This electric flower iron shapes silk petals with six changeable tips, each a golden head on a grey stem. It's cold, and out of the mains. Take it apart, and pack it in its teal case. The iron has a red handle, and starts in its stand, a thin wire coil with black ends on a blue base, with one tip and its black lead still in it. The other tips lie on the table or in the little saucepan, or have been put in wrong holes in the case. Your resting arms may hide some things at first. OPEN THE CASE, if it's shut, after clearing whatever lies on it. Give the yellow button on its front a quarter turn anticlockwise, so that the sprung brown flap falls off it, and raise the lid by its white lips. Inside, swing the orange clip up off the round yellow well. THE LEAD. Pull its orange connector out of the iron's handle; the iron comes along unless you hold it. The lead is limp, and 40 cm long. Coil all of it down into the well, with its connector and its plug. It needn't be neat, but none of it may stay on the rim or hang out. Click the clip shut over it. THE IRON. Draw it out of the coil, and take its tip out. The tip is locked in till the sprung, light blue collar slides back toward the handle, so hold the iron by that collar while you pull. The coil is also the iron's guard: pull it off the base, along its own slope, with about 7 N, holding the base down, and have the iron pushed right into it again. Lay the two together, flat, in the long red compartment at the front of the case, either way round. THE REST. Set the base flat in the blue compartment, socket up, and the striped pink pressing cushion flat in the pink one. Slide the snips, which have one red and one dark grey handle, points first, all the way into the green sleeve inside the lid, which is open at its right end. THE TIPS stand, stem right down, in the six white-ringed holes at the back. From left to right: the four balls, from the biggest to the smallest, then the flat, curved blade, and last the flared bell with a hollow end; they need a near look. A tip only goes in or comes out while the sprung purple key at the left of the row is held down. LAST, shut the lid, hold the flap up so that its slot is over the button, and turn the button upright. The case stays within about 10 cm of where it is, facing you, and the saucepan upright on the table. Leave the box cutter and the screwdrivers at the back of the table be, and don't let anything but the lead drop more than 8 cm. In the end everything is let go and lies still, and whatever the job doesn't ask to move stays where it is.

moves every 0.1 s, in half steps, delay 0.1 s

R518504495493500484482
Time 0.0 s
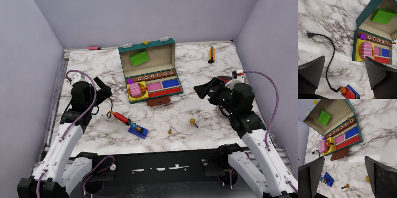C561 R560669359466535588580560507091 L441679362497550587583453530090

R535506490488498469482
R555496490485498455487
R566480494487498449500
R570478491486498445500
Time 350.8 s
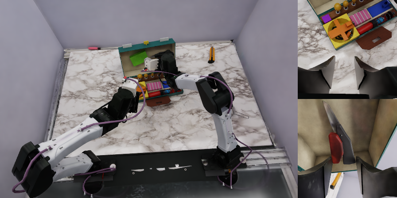C561 R523693433479529594502405530051 L478686356524551583596500472042

R498482502506502504490
R498492500
R498496498
R496500498
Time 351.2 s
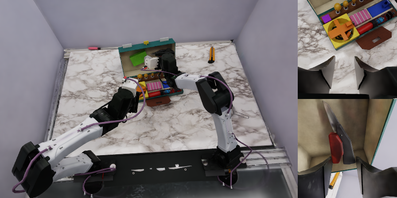C561 R523690434480524595505404526051 L478686356524551583596500472042

R496500496
R496500498
R496500498
R496502498
R498502498
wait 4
R498502504
R495504508498496498490
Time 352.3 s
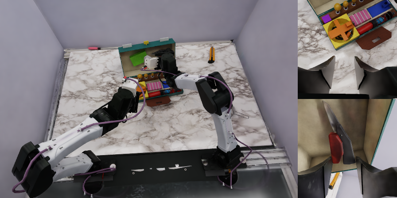C561 R523690434480525595505404526051 L478686356524551583596500472042

R493504514
R491508517498494496490
R491516519496494494490
R493528518493492492490
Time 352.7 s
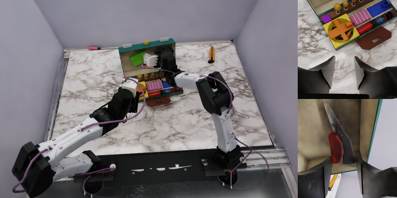C561 R522687435480523595506403525051 L478686356524551583596500472042

R481540515489480489490
R471548510485468485490
R469544510485464483490
R471536510487466485490
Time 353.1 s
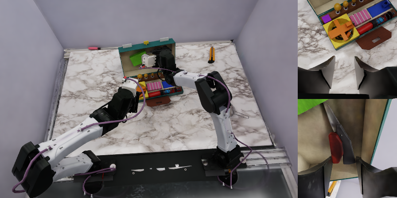C561 R517689436472527592502404528051 L478686356524551583596500472042

R481530513489472487490
R487528515491474487490
R489528515493476484490
R487530513493474482490
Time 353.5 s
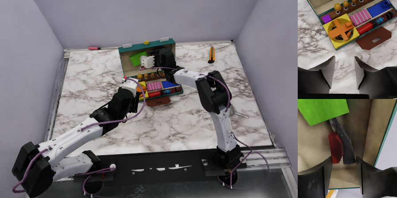C561 R513690437462531587495405532051 L478686356524551583596500472042

R485530513493474482490
R485530513493474482490
R491522517497480486490
R497514520499486490490
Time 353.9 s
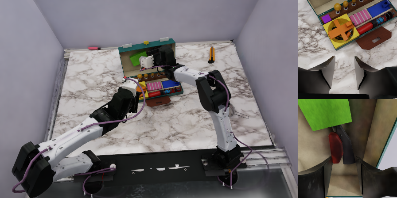C561 R510690439456535583487406532051 L478686356524551583596500472042

R495516514501490490490
R491514511501492488490
R484512505503492486490
R480510501505492484490
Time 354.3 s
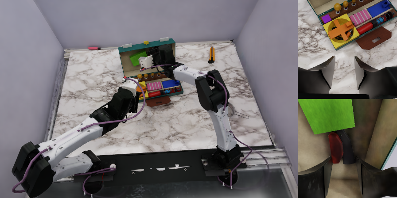C561 R509692440454537581483407533051 L478686356524551583596500472042

R474506500507490484490
R466506498507490482490
R462508496507490484490
R462510496507490486490
